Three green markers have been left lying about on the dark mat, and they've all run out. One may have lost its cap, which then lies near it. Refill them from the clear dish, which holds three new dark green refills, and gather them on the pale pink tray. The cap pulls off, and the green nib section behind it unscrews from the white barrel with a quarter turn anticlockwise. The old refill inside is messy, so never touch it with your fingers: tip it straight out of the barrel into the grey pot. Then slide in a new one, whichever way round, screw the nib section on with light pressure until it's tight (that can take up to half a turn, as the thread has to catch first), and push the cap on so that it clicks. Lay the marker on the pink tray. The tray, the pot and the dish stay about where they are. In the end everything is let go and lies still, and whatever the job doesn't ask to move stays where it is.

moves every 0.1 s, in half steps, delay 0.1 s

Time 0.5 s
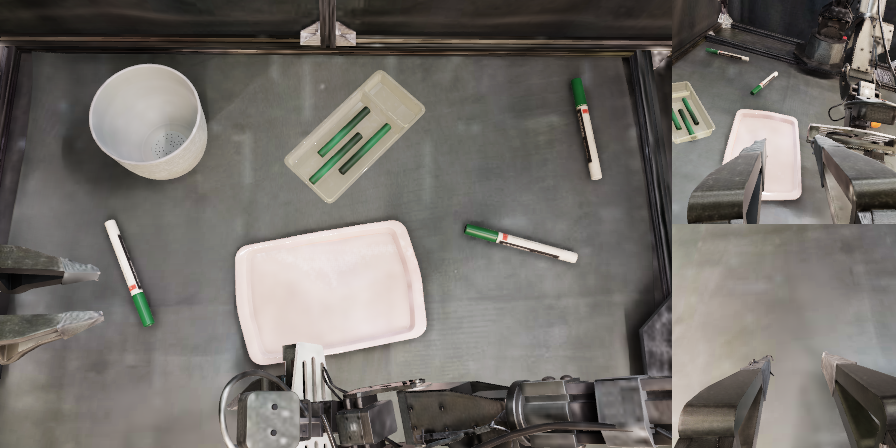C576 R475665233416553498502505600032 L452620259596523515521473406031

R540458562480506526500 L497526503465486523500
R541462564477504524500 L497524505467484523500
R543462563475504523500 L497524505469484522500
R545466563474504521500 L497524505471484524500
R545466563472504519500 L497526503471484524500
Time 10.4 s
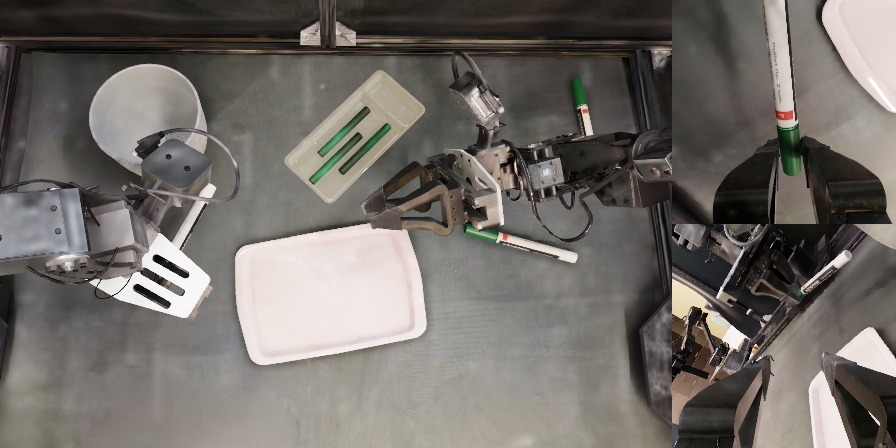C576 R510644283402507480493579561032 L457650268503600503581499442013

L538472505500546500490
L538472505500546500490
L541472506500546498490
L541472506500544498490
L541474506500544498490
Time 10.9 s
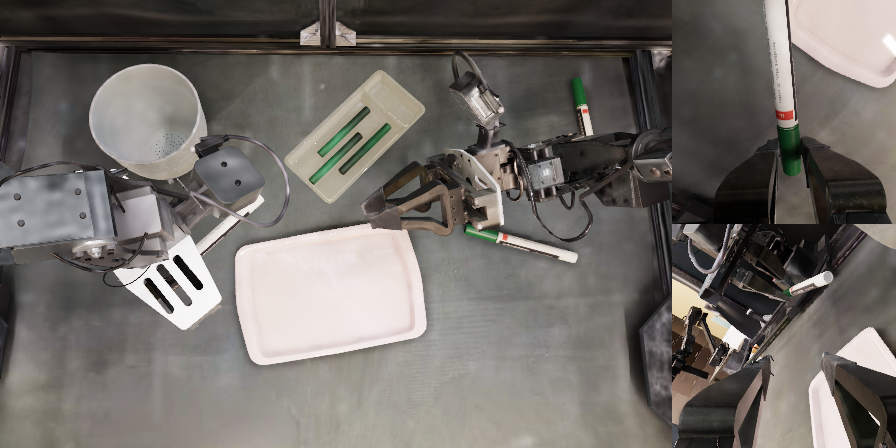C576 R510644283402507480493579561032 L462646269502600502559500419013

L541476506500544498490
L543484506500546498490
L545492505500546498490
L545500505500532498490
L540502502499516496490
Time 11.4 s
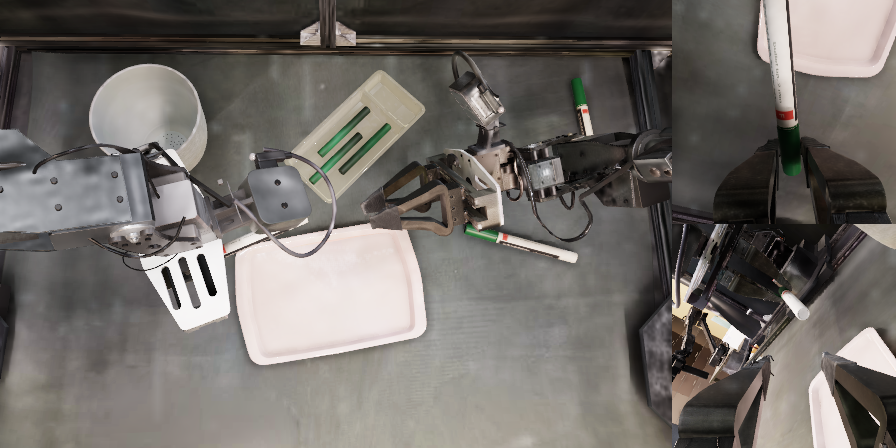C576 R510644283402507480493579561032 L468645272502600501530500405013

L535502501501508496490
L532500502501506496490
L532498502501506496490
L531498500501506496490
L530498503501506496490
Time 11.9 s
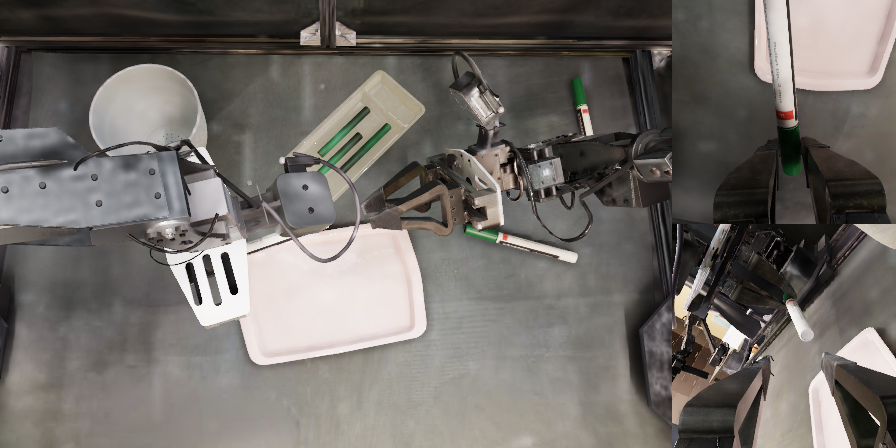C576 R510644283402507480493579561032 L472646273502600501528500404013

L527496501501506496490
L522494499501504496490
L518494498
L514494499
L514492497
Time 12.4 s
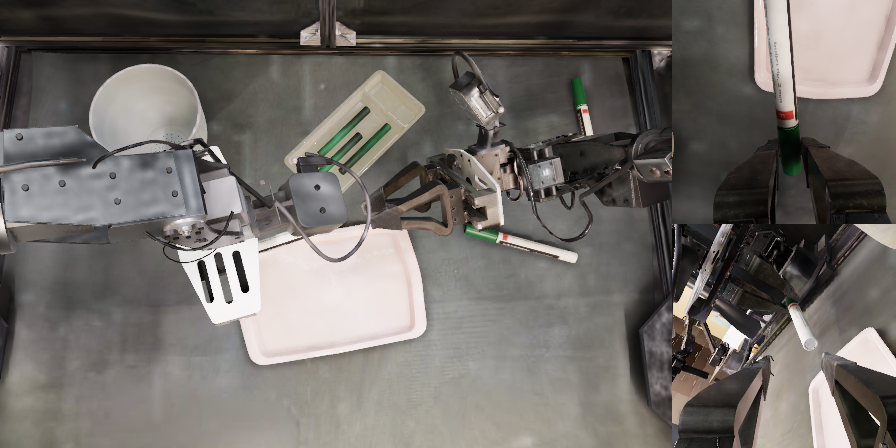C576 R510644283402507480493579561032 L474647273502600501527500404013

L514492499
L514492497
L512494497
L508496498
hold
hold
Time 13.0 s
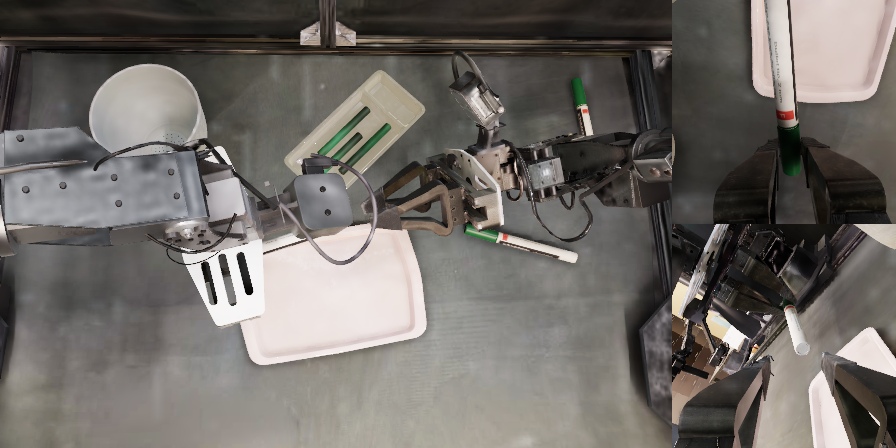C576 R510644283402507480493579561032 L475646273504600501526500403013

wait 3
R476506494501496504500
R458510488500492506500
R451512486498488507500
R467510490499492502500
R474504494
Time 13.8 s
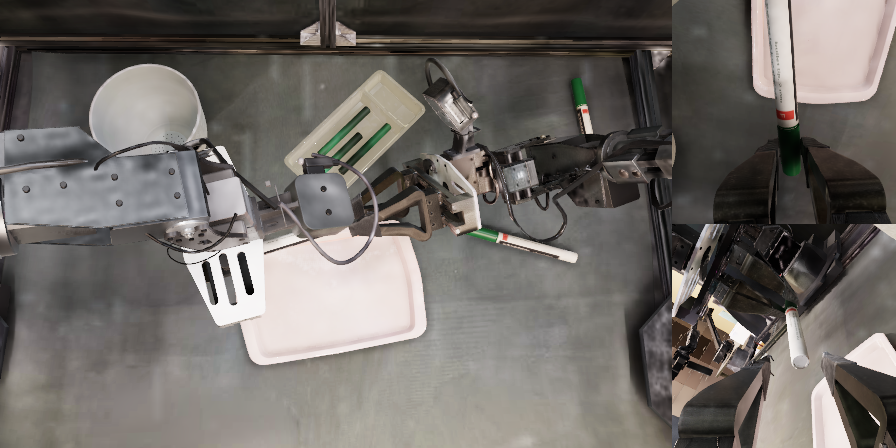C576 R503646281403504475487578561032 L475646273504600501526500403013

R476502494
R473502492
R477502491
R480502495
R481502497
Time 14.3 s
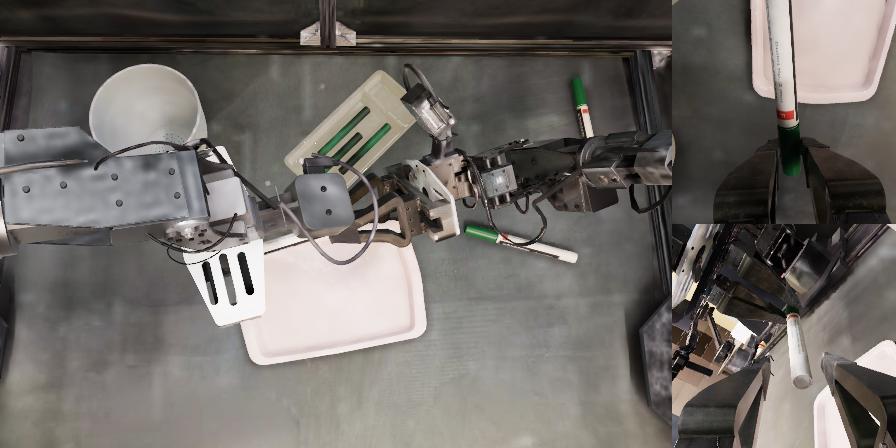C576 R498645279403504474487578561032 L475646273504600501526500403013

R481502497
R483502496
R487500497
R492500500
R496502501
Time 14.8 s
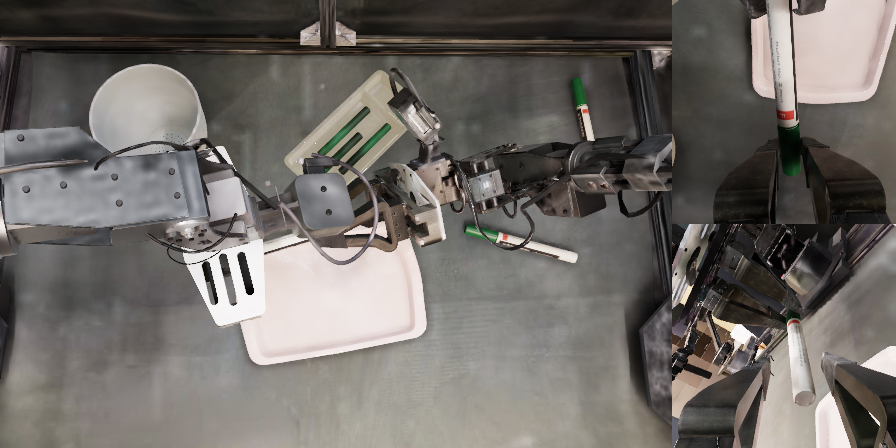C576 R495645279403504474487578561032 L475646273504600501526500403013

hold
hold
hold
hold
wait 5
R500500500500500500468
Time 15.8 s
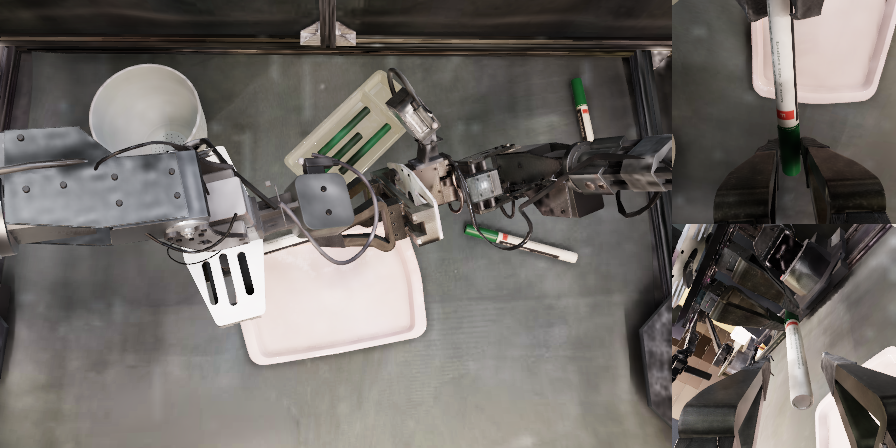C576 R495646279403504475487579560032 L475646273504600501526500403013

R500498500500500502468
R500500500500500500481
R500498500500500502487
R500500500500498500487
R500498502500500502487
L491500496
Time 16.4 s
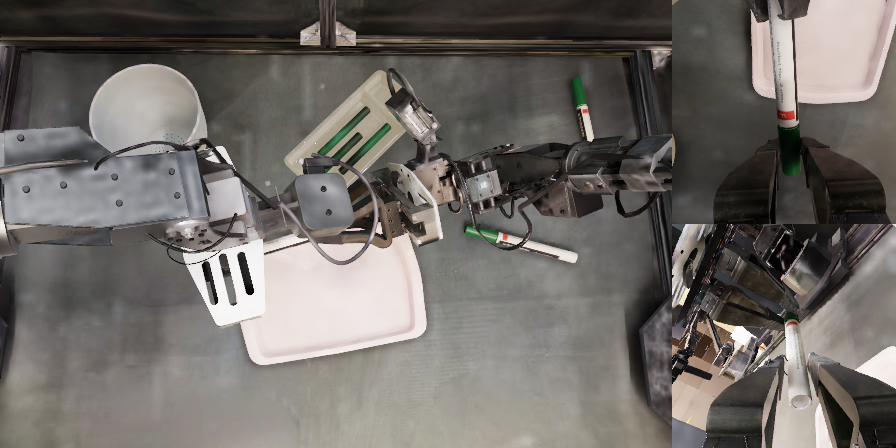C576 R495646279403504474487579560013 L475646273504600501526500403013

L480500495
L459502486
L439500480
L432514468
L436526458500502500490
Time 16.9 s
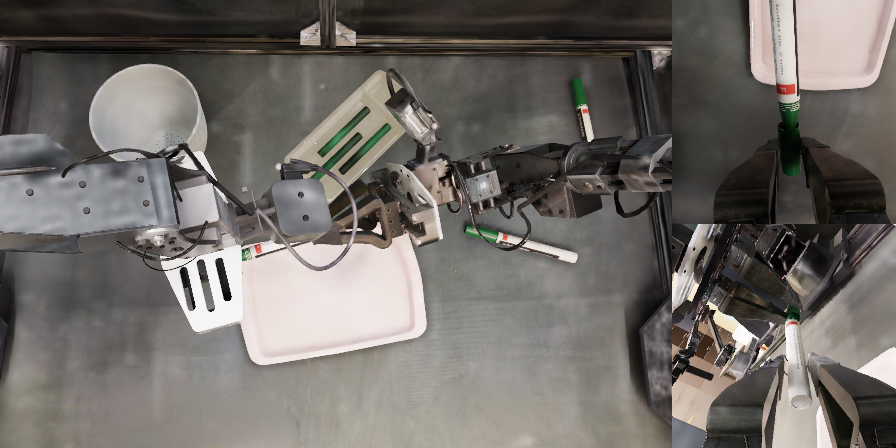C576 R495645279403503474486579560013 L468646270504600501526500403013

L452544448
L465556443501502498490
L475562440
L478564444
L476566446500502498490
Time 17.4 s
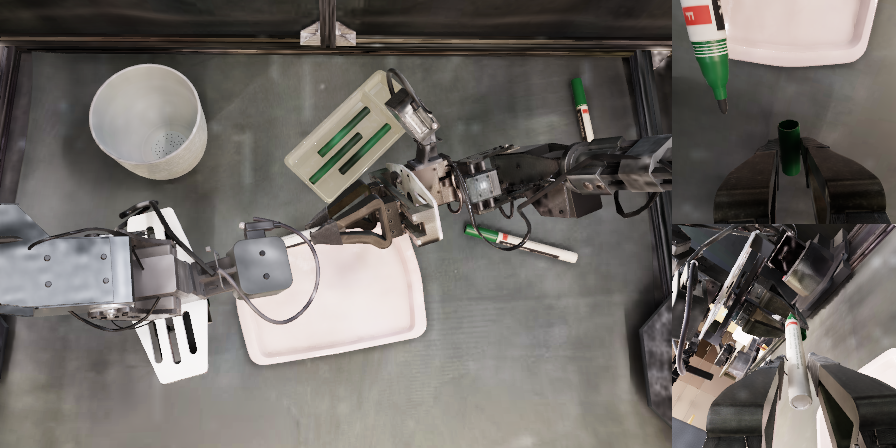C576 R495645279403503474486579560013 L463658258508600501525499403013

L476570446
L476576454
L479578464502502501490
L480568478
L481558488
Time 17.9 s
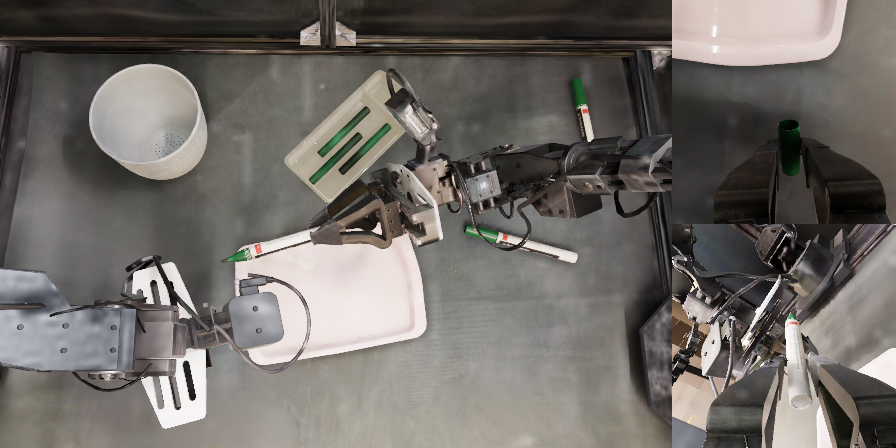C576 R495645278403503474486579560013 L461670250511599502524499403012

L482544494
L481536499
L481526497
L481518497
L481512497500500506516
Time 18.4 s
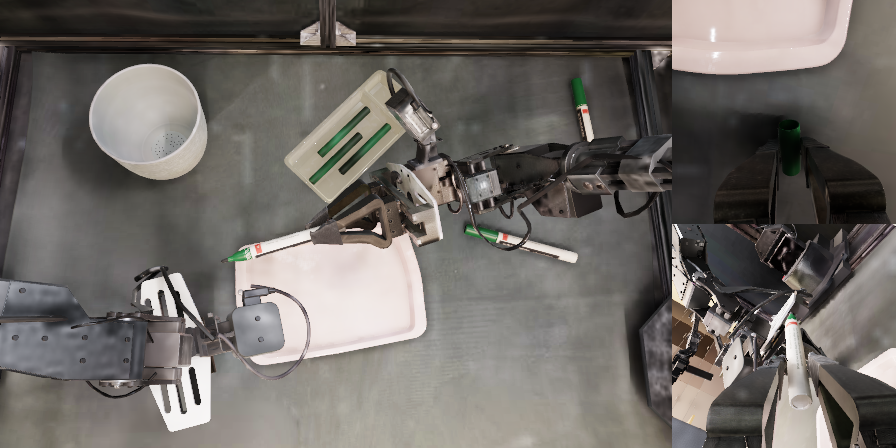C576 R495645279403503474486579560013 L462675250511599502524499403012

L481512499500500506516
L481512499500498506513
L483510498
L485508498
L489506499
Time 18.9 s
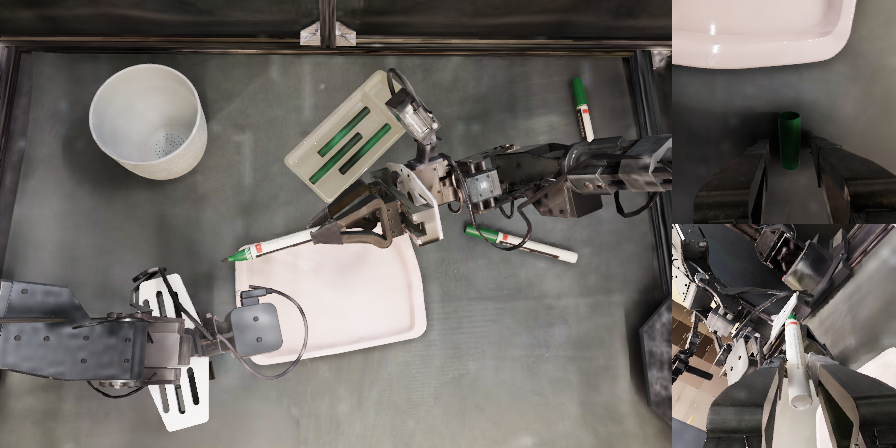C576 R495646279403503474486579560013 L460676250509600502524500403027

L495502497
L496472501
L496444501
L508418508
L525408516500500498500
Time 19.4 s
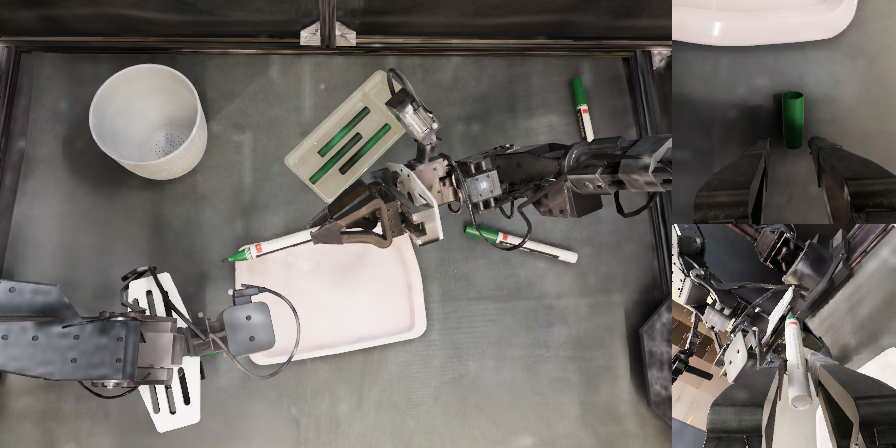C576 R495646279403503474486579560013 L458668250505600502524501403027

L534408527500500498500
L535410534498496499500
L539410540
L539410542500496498500
L539410542500498498500
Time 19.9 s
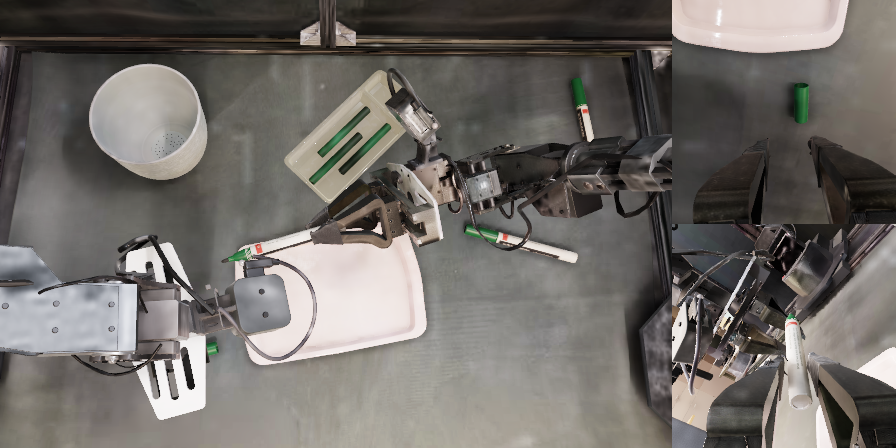C576 R495646279403503474486579560013 L463652256502600501525500403027

L539410542500498498500
L543422549498496500500
L548436558
L535460543
L536480545500498498500
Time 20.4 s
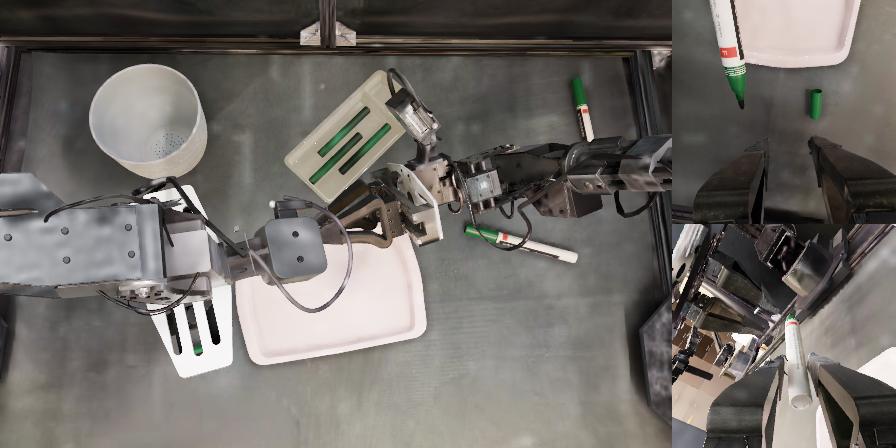C576 R495646279403503474486579560013 L469641264500600500526500403027

L537492542
L538496546500498500500
L528494536
L518502524
L517508516
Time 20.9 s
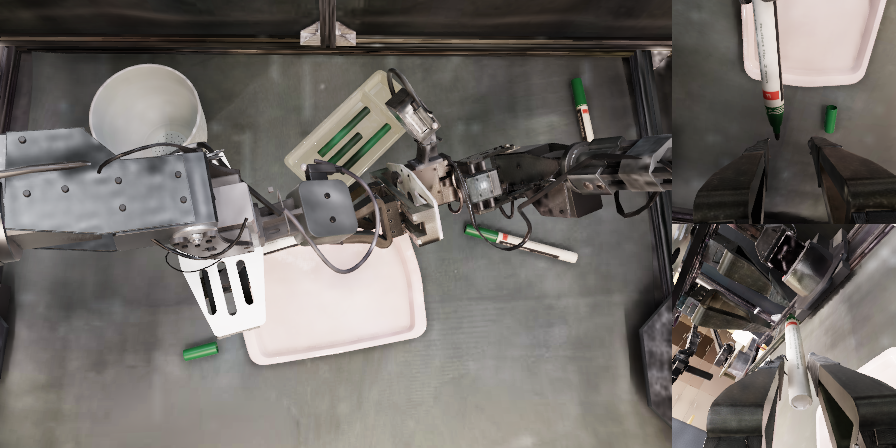C576 R495646279403503474486579560013 L474643270498600499526499404027

L514510515
L512510515
L508510516
L508510515
L503512514
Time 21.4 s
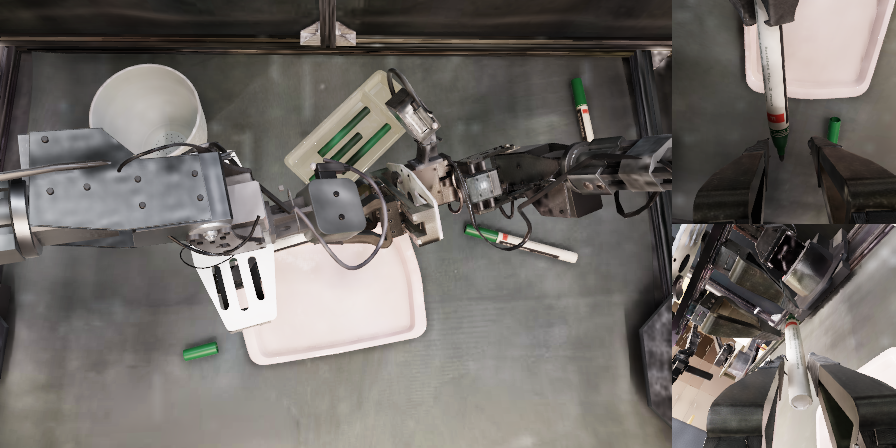C576 R495646279403503474486579560013 L476646271499600499526499404027

L503512514
L502508510
L501500510
L500498508
L498498509
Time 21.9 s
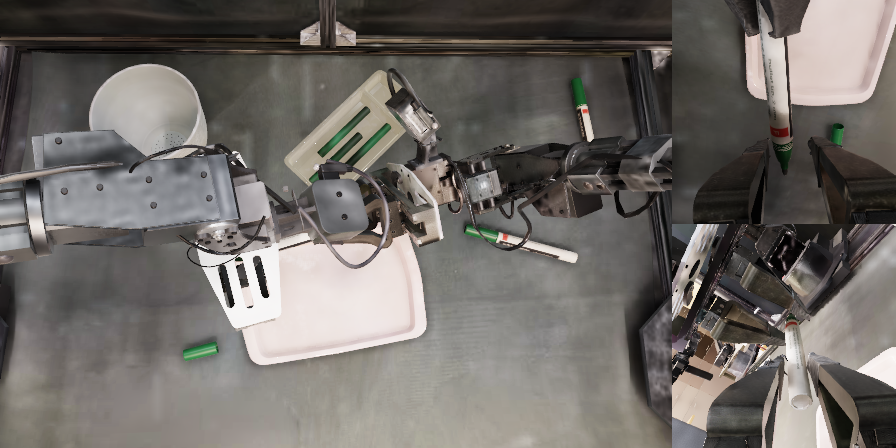C576 R495646279403503474486579560013 L477647272499600499526499404027

L500496508
L498496509
L500496506
L501496506
L502496501
L502496501
L502496500
L502496501
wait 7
L500496500
L498496499501498498500
L498496499
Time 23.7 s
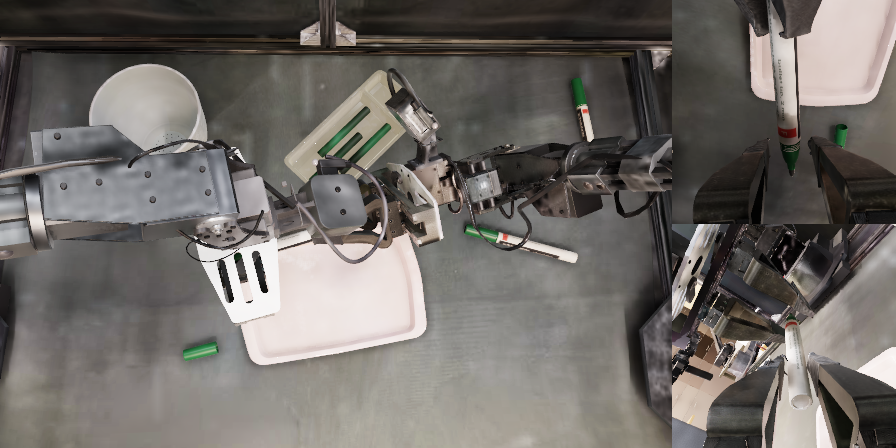C576 R495646279403503474486579560013 L477647273500600500527500404027

L498496499
L495502497
L495502497
L495504497
L495504497
L497502497498500500473
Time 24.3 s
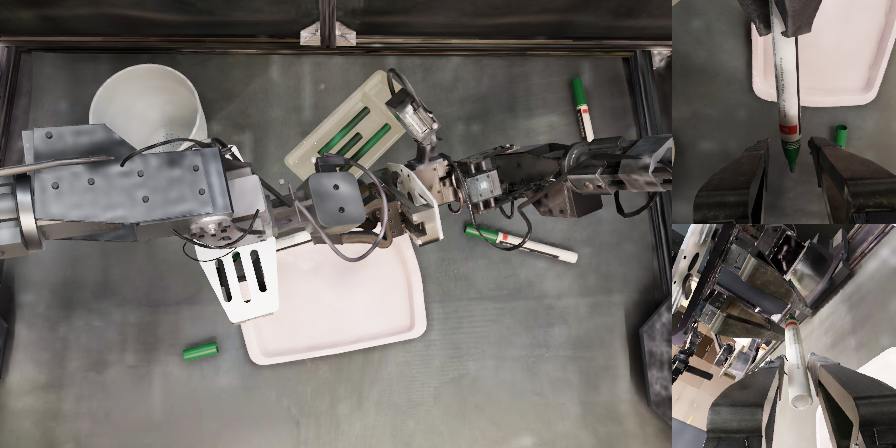C576 R495646279403503474486579560013 L476647273500600500527500404021

L498500499498500500473
L500500500500500500485
L500500500500500500493
L500500500500500500493
L500500498500500500493
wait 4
R500500500540500513490 L498500499
R500500500583502527490 L496500499
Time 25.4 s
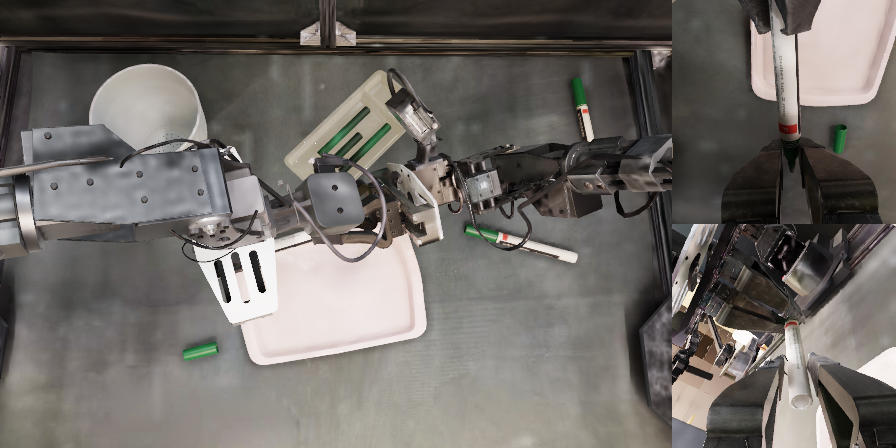C576 R495646279403503475485573566013 L476647273501600500527500404007

R500502500606504535490 L494500500
R500502500610504536490 L494500500
R500502502608504535490 L494500500
R500504502606504535490 L493500498
R502504501608506535490 L491502496
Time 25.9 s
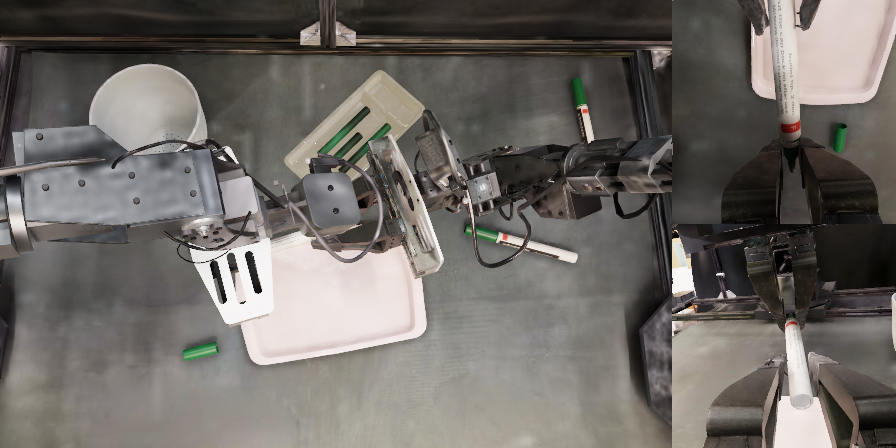C576 R494647279403496477477489597013 L476646273501600500527500404007

R503506503608506535490 L491502498
R501506504606506535490 L492502500
R501504504606504535490 L493502498
R501504504604504536490 L493502498
R501502504604504536490 L496500499
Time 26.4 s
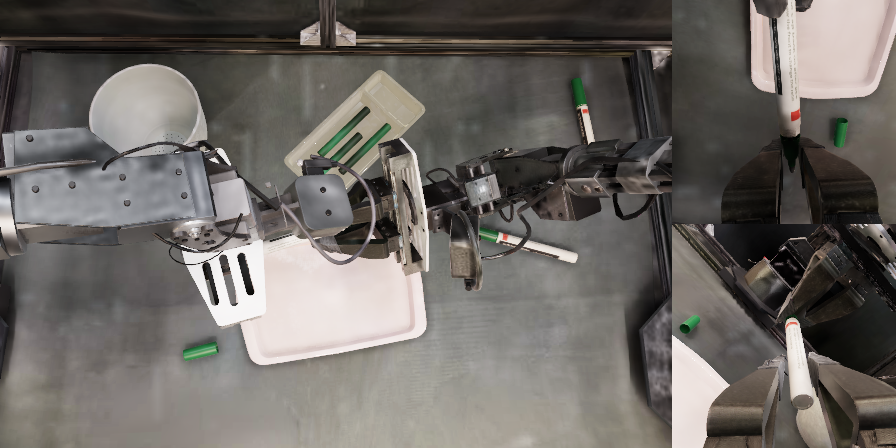C576 R494647280404489473496413549013 L474646272500600500527500404007

R500502506564504523490 L487502497
R497500505523502509490 L480500493
R497500505 L466506482
R498500507 L458508473
R498502507 L470522454
